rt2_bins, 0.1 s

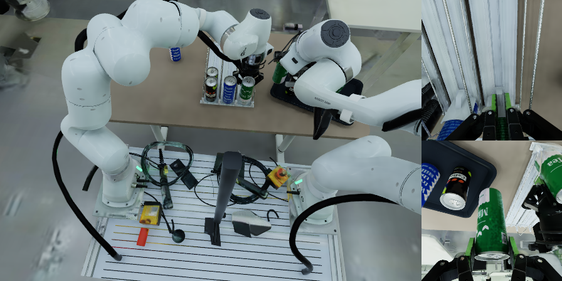R 397 -224 217, 56 6 -83, -11 99 -1, 53. L 379 -91 53, -7 0 -100, -1 -100 0, 15. Camera -305 16 907, 43 3 -90, 8 -100 1

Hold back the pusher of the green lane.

0 128 128 128 128 128 128 217 128 128 128 128 128 128 207
